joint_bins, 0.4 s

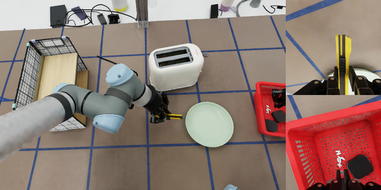R joints 53 -85 123 -130 -89 -16, 445 -530 79, 0 0 -100, -36 -93 0, 9. L joints -114 -110 -113 -45 58 -95, 415 -85 85, -16 -48 -87, 95 -31 0, 20. Camera 173 -23 799, 43 4 -90, -2 -100 -6

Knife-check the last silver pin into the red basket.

130 125 128 130 128 130 104 128 128 128 128 128 128 0
